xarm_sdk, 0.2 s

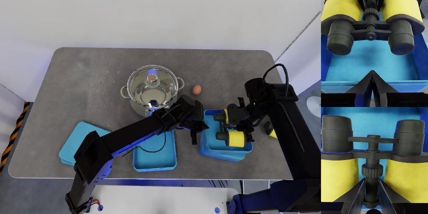R 299 -296 169, -2 6 -100, 100 -1 -2, 17. L 298 -186 136, -1 -84 -55, -100 1 1, 0. Camera 50 11 795, 46 0 -89, 3 -100 2
right.set_servo_cartesian([299.3, -296.0, 168.5, -179.1, -3.6, 89.4])
right.set_gripper_position(164)
left.set_servo_cartesian([298.1, -186.0, 136.4, 179.4, -56.9, -89.9])
left.set_gripper_position(0)

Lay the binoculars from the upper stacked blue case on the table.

right.set_servo_cartesian([299.3, -295.1, 178.4, -179.2, -3.8, 89.6])
right.set_gripper_position(0)
left.set_servo_cartesian([297.1, -184.2, 129.8, 178.2, -55.6, -88.6])
